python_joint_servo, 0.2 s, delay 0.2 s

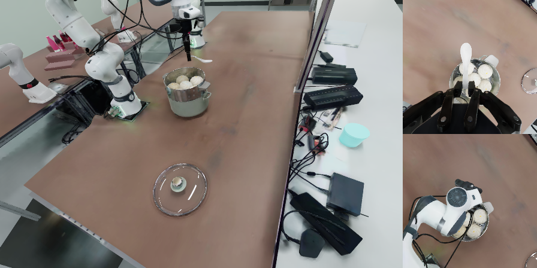R joints 11 -20 17 -133 4 112 -4, 388 209 309, 1 -5 -100, 50 -86 4, 15. Camera 878 -607 745, -34 56 -75, 91 40 -12
arm.servo_j([0.191, -0.354, 0.292, -2.324, 0.073, 1.959, -0.079])
arm.gripper.move(0.015)

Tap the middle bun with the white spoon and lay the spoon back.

arm.servo_j([0.160, -0.162, 0.418, -2.150, -0.017, 2.021, 0.318])
arm.gripper.move(0.000)
